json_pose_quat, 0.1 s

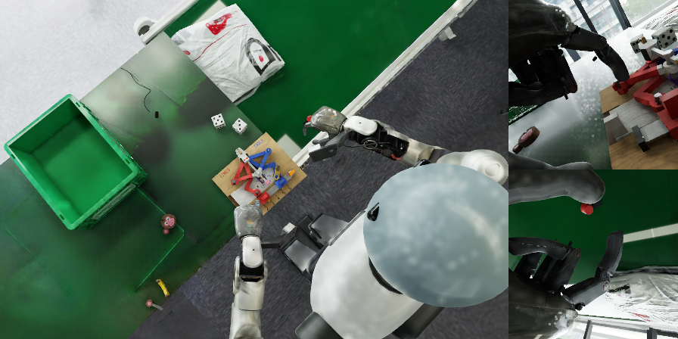R 351 -182 127, 13 33 -94, 98 7 16, 29, tips 92 100 104, 39 143 134, 15 103 70, -4 109 76, -20 105 68. L 279 134 99, 21 -5 -98, -75 64 -20, 74, tips 100 -91 96, 42 -174 133, 15 -102 70, -3 -112 70, -17 -107 70. Camera 246 168 1236, 14 -12 -98, -68 -73 -1
{"right": {"position": [0.351, -0.182, 0.127], "rotation": [0.063, -0.659, -0.730, -0.168], "gripper": 0.029, "thumb": [0.092, 0.100, 0.104], "index": [0.039, 0.143, 0.134], "middle": [0.015, 0.103, 0.070], "ring": [-0.004, 0.109, 0.076], "little": [-0.020, 0.105, 0.068]}, "left": {"position": [0.279, 0.134, 0.099], "rotation": [0.087, -0.421, 0.900, -0.068], "gripper": 0.074, "thumb": [0.100, -0.091, 0.096], "index": [0.042, -0.174, 0.133], "middle": [0.015, -0.102, 0.070], "ring": [-0.003, -0.112, 0.070], "little": [-0.017, -0.107, 0.070]}}

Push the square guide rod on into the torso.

{"right": {"position": [0.347, -0.206, 0.124], "rotation": [0.057, -0.664, -0.728, -0.158], "gripper": 0.035}, "left": {"position": [0.282, 0.108, 0.098], "rotation": [0.097, -0.394, 0.912, -0.067], "gripper": 0.081, "middle": [0.015, -0.101, 0.070]}}
